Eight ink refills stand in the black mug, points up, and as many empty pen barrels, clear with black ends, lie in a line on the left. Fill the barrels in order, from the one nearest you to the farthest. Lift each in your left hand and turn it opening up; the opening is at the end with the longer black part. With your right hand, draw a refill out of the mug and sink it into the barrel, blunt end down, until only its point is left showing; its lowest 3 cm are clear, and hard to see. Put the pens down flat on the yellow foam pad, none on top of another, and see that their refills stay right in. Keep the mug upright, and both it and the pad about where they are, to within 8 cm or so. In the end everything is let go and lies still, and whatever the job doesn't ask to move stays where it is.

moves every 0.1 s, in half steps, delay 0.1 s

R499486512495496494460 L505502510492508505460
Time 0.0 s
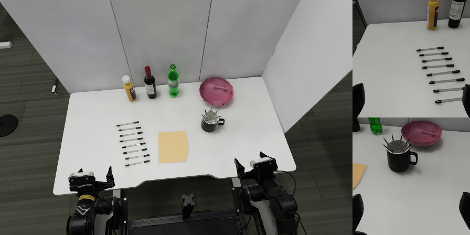C561 R569706321477546586597501525102 L420701306488549586599508510102

R496472526487492489460 L508506519481516510460
R487448561476486476460 L521514542462534523460
R480430593471480465460 L533518561447548530460
R464436623469476459462 L546532576439562539467
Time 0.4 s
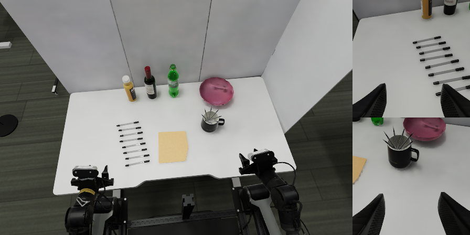C561 R567702326477557579595497530047 L421703310492561579599516497048

R444450640469474459478 L555542583435572539483
R432480647475478458493 L567562584437576539500
R425502648479478458500 L572576580436580541500
R414530635481478462500 L576598571441580537500
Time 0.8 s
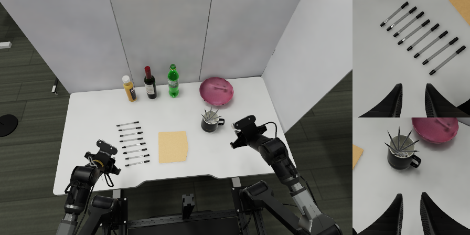C561 R558696347482576562587483546018 L430712322503587550583526451023

R409546631485476465500 L579612563443580535500
R406566617489476467500 L576628547447578532500
R405580608491476469500 L574638532450574528500
R410596595492478473500 L559636517458560521500
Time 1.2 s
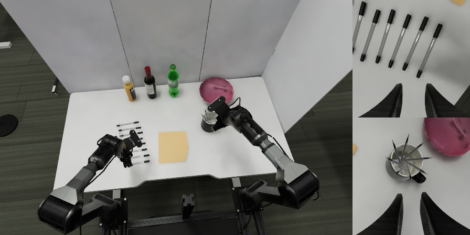C561 R544706367491586550576473559018 L442732331498599515548514413023

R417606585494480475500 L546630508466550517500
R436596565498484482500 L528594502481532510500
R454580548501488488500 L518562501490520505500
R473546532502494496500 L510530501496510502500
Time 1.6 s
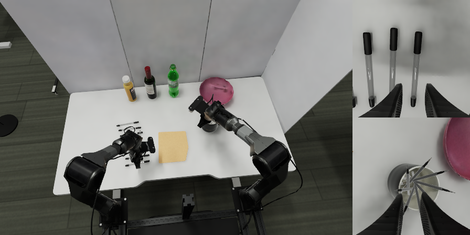C561 R532724379498590544565467569018 L449751333491600497524500403023

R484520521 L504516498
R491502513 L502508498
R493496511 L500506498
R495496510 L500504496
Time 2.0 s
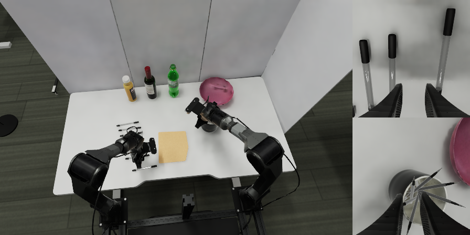C561 R530729381499590544563467570018 L450753333491600497522499402023

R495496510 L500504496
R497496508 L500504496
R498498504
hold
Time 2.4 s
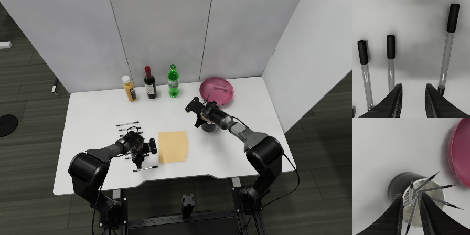C561 R530728382498589545563466570018 L450753333491600497521499402023

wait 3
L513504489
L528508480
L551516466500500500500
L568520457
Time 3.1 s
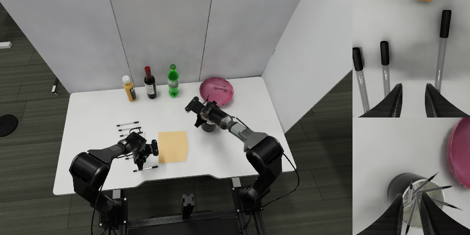C561 R529728382498589545563466570018 L453754331490599497519498402023

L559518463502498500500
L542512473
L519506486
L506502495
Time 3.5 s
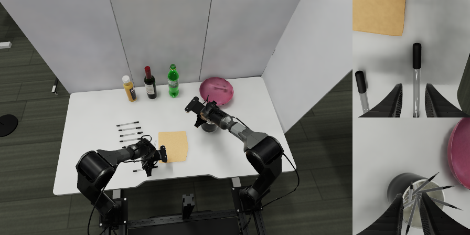C561 R529728382498589545563466570018 L462757325490599497518499402023

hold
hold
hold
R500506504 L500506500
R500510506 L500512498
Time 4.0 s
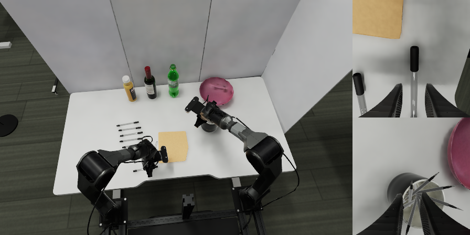C561 R529728382498589545563466570018 L462757325490599498519499402023

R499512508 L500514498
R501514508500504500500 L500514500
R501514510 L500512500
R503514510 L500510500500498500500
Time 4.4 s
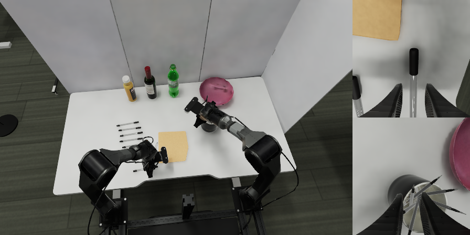C561 R529731383499589545564466569018 L462760325490599497519499402023

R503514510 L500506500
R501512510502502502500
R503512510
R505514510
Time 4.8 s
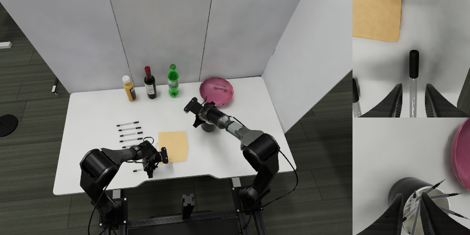C561 R528732384498589545564466569018 L462760325490599497519499402023

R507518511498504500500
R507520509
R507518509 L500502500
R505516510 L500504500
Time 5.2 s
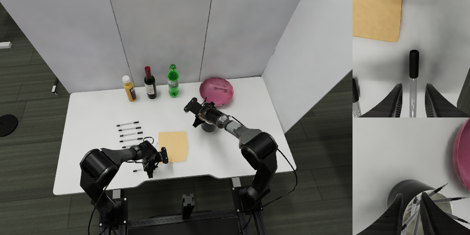C561 R528735385498589545565467569018 L462760325490599497520499402023

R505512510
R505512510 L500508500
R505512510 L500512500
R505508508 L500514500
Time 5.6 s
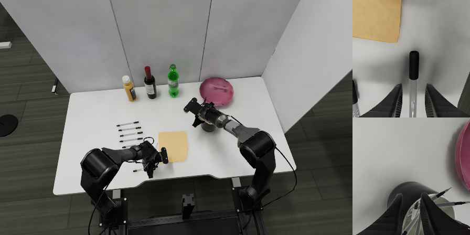C561 R528737386498589545565467569018 L462761325490599497520499402023

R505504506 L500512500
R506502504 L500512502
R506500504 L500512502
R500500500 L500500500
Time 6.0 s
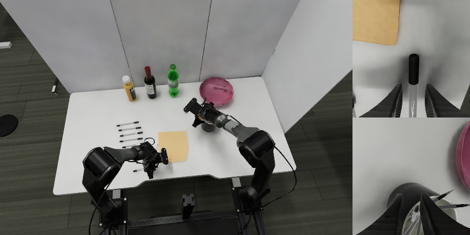C561 R528738387498589545565467569018 L462763325490599497520499402023

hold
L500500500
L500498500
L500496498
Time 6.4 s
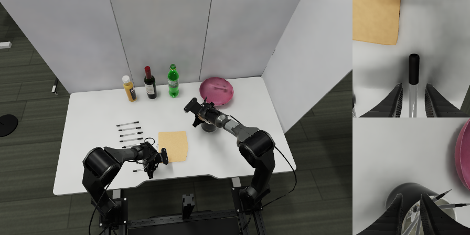C561 R528738387499589545565467568018 L462763325490599497520499402023

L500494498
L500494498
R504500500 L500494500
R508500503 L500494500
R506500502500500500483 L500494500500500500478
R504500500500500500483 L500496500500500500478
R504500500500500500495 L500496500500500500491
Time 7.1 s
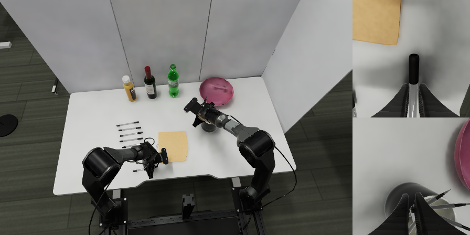C561 R528738387499589545566467568004 L462763325490599498520500402009

L500498500500500500493
L500498498500500500493
L500500500500500500493
R498496500 L500492500
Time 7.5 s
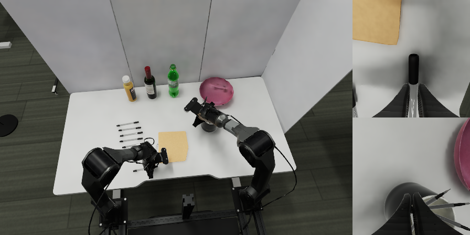C561 R529738387499589545566467568002 L462762325490600498520500402008

R494492501 L500486500
R484474505 L504466502515494487493
R473458508 L507448507526488476493
R465434507 L517432515544476453493
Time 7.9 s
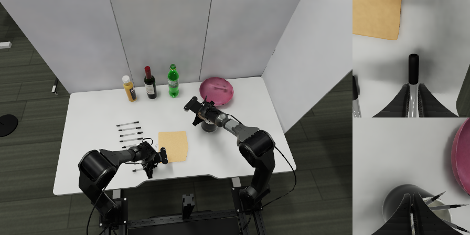C561 R528736388499589546566466567002 L462759324493600501521502402008

R460418501 L528422526557468439493
R460394493495494508499 L545418542559460423493
R463378485495490516499 L556416555553456414493
R458366470495478536499 L574420570542454407493
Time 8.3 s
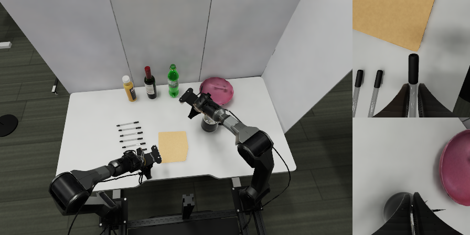C561 R522722391496588547565467568002 L466747327522593530540519411008

R451356460496470554499 L578428581532454408493
R464398469496478544499 L561446565518466427493
R453406458498474550499 L570452570507472420493
R440404445497468560499 L586456575500474410493
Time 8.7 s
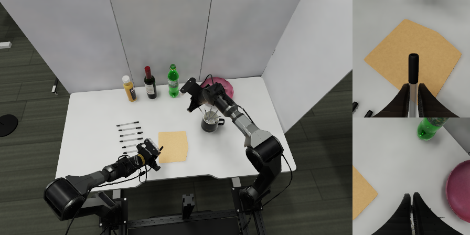C561 R515702387470585544562483576002 L476737337549570552566509426008

R418404425498460572499 L591452588492474401493
R403408414500458578499 L587442594490478399493
R406436418500464570499 L563442582493484417493
R418458427499468560499 L545448564497492438493
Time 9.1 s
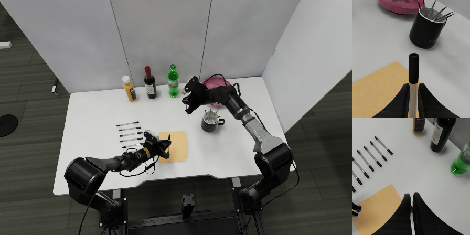C561 R503689376434568532548506587002 L489733350569544558572471437008

R446474451501480540499 L523462540501496464493
R466482469502488526499 L508474527504498480493
R481484484503496514499 L500480518503500490493
R489486489501498508499 L499484516502500494493
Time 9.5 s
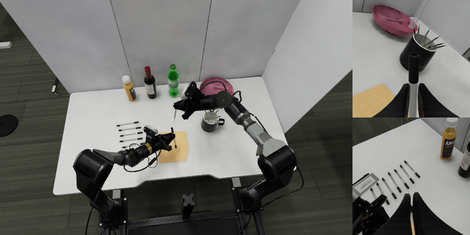C561 R495686369418552525537515592002 L493729355574532559567456440008

R493488491 L501486514
R495490490 L499486514
R495490490 L499486514
R495490490 L499486512
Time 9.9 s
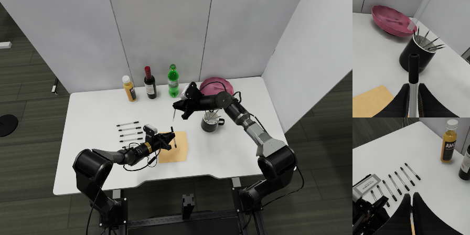C561 R494686369418551525537515592002 L493729356575531559566456440008

R495492492 L501486510
R497496494 L501486510504498496493
L501486512504498496493
L501486510504500496493
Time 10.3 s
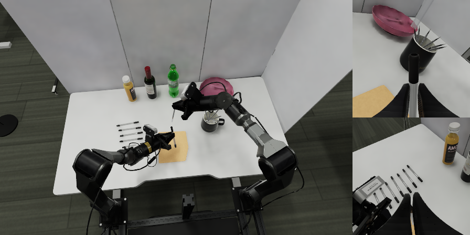C561 R494685368417550524536515592002 L493729356575531559566456440008

L501488510
L500492506
L502494502
L502496500
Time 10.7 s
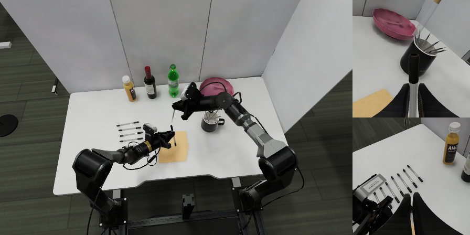C561 R494685368417550524536515592002 L493727357575530559566456439008

hold
hold
hold
hold
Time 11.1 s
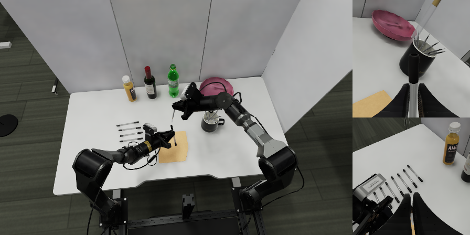C561 R494685368417550524536515592002 L493727357575529559566456439008

hold
L502500502
L505498506
L505498508
L505500506
L504504504
L502506504
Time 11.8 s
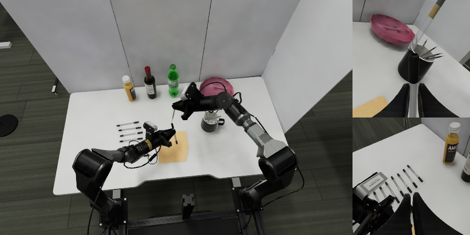C561 R494685368417550524536515592002 L494725359575527560565456438008

L500506504
L498506504
L498504502
L498504502
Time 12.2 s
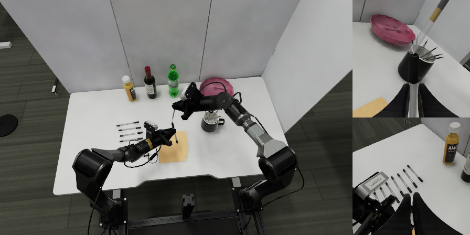C561 R494685368417550524536515592002 L494725359575528560565456438008

L498500504
L496496506
L496494506
L494494505
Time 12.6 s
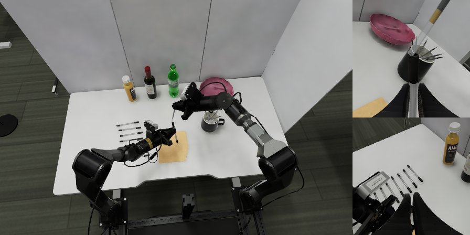C561 R494685368417550524536515592002 L494724359576528559565455438008

L496494506
L495492508
L495492508
L493492507
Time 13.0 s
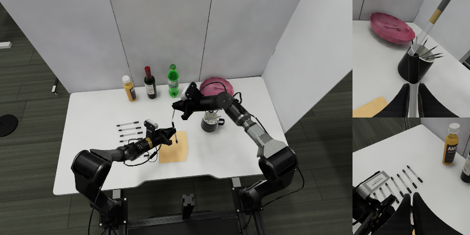C561 R494685368417549525536515592002 L494724360576530558565456438008

L495492508
L495492508
L496492506
L496492506
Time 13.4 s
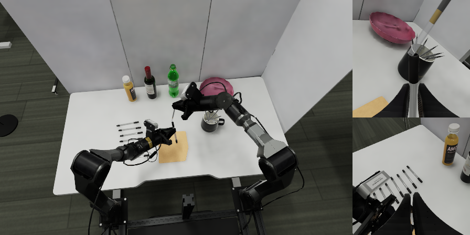C561 R494684368417549525536515592002 L494724360576530558565456438008

L496492506
L498494506
L498494506
L500494502
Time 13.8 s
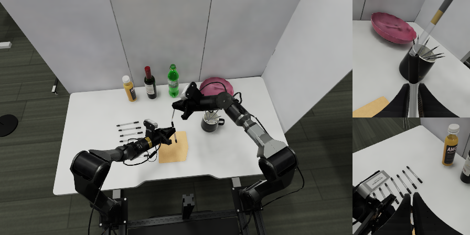C561 R494684368416549525536515592002 L494724360575530559566456439008

L500496502
L500496502
hold
hold
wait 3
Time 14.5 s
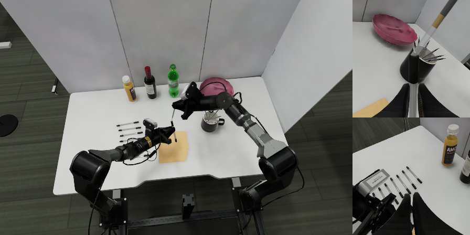C561 R494684368416549525536515592002 L493723361575530559566456439008

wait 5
L498504504513502509493
L491506511529504518493
L487506517540506527493
L487506517544508530493
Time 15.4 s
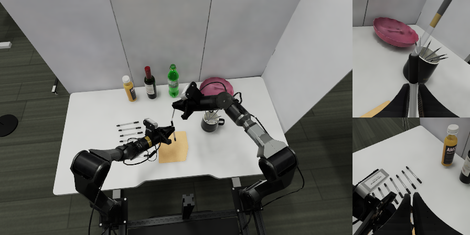C561 R494684368417549525536515592002 L493724362574529561567465435008

L487504517544508530493
L487502517542508530493
L487502515538506529493
L487502515534504527493
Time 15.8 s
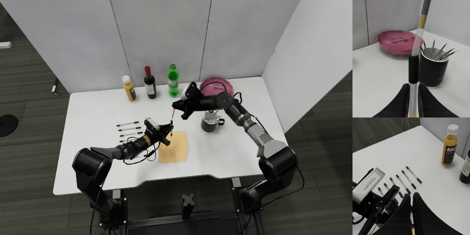C561 R494684368417549525536515592002 L491723364573525563567493426008

R498512500 L489508511521502518493
R496522500 L492514505507500511493
R490552499 L494520501498498506493
R486576495 L496518500496498504493
